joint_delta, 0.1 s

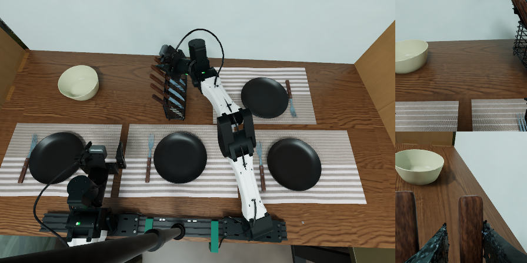R joints 22 151 130 -1 -48 -29, 585 108 178, 32 92 -24, 94 -27 21, 26. L joints 1 3 2 -8 -1 3, 243 258 171, 98 5 -17, 4 -100 -7, 92. Camera 22 -50 861, 38 0 -92, 3 -100 1

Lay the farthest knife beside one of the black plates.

R503509517488517509499
